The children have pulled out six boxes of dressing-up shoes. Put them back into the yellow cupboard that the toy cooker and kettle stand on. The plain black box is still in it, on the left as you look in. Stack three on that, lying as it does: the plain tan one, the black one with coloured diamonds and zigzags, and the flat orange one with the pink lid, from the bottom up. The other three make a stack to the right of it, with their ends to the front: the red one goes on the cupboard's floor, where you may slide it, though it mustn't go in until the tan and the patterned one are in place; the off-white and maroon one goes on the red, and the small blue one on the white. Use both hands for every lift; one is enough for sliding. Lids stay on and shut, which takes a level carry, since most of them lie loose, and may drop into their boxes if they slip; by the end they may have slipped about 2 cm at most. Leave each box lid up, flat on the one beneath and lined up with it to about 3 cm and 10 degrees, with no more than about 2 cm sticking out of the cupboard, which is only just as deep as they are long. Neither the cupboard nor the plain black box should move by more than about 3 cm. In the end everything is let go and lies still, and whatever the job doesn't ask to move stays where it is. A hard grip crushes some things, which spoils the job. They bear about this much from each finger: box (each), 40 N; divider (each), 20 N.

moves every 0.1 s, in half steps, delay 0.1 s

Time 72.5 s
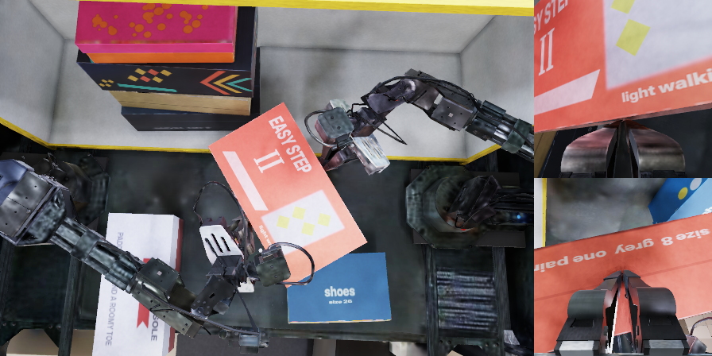C578 R528686294447574458544482412000 L493687273531564571467438571000

R539510509496504498500 L576492603507498493500
R547512512494506498500 L582492603506502495500
R536510507494504498500 L572490598506500495500
R539510511494506498500 L572492602504500494500
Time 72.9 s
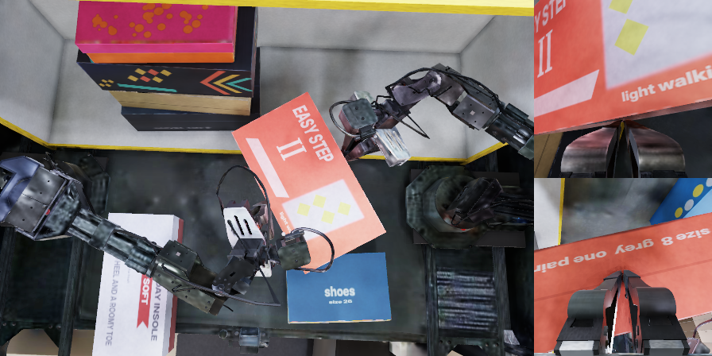C578 R538687299447576463538483409000 L502689279534564569471438573000

R545514514494508498500 L574496602504504494500
R535512511494508500500 L564496596504502494500
R537514515494508498500 L564498600504504494500
R543516520494510498500 L570500600502508494500
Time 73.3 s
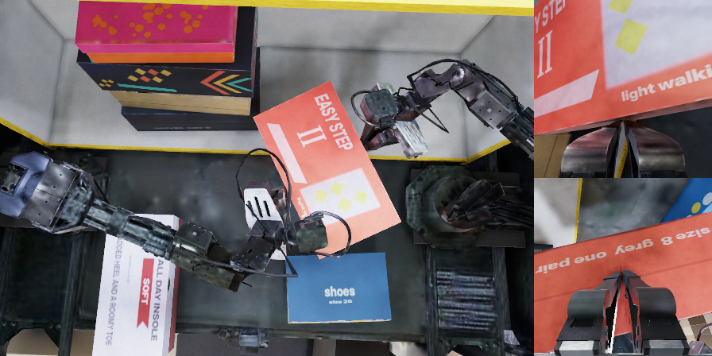C578 R547689304446578468532483407000 L510690286538564567476437574000

R529514512492508499500 L559496591502504494500
R531516519494510500500 L558498597502504496500
R538520525492510499500 L564502598502510496500
R543524536492514499500 L569504608502512496500
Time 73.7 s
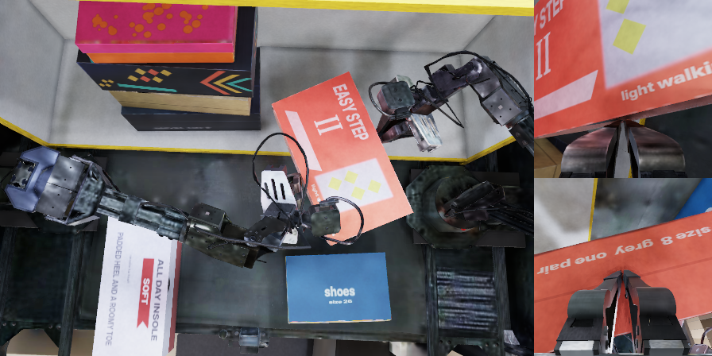C578 R555692309446579473525484404000 L518692293542565563483437576000

R543524542492516499500 L567504616500512494500
R536526545492514499500 L563504616500512494500
R530528547492512501500 L559504613500512494500
R524528550492512501500 L555502611502512494500
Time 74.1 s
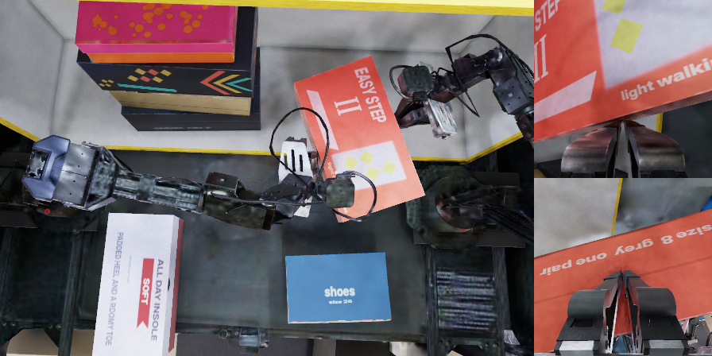C578 R565695319445581480514485402000 L527696306547566559492437578000

R518528552492512501500 L551502613502512494500
R511528557492510501500 L547500610501512492500
R505524561494508503500 L545500610501512490500
R499524564494508505500 L543500608501512490500
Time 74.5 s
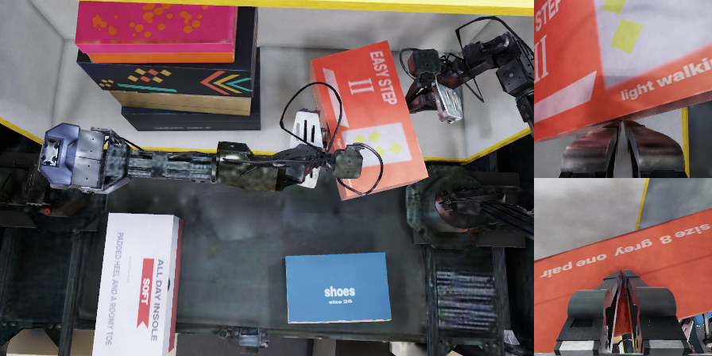C578 R572701330446582484504483401000 L533700320550568554499438578000

R493526564494506505500 L542502604503512490500
R487534559494504505500 L540508594503512490500
R483540555496504506500 L539512585501512488500
R479544538496502506500 L537520561501512486500
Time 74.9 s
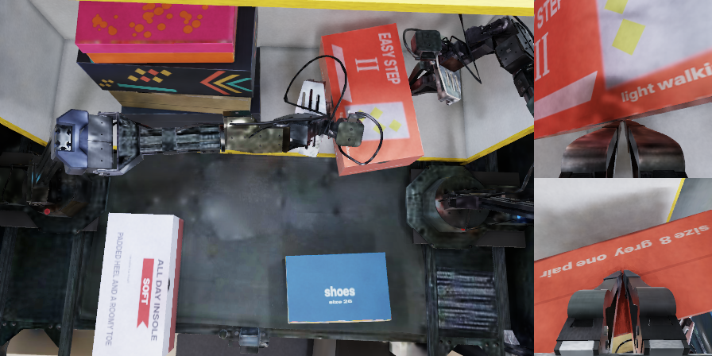C578 R576707343446583487496483402000 L536706336552568552504438578000

R474546524495500508500 L537526539501510486500
R469536508495496508500 L533524511503510488500
R466528495493496507500 L531522489503512490500
R466518499493506509500 L535514493501522490500
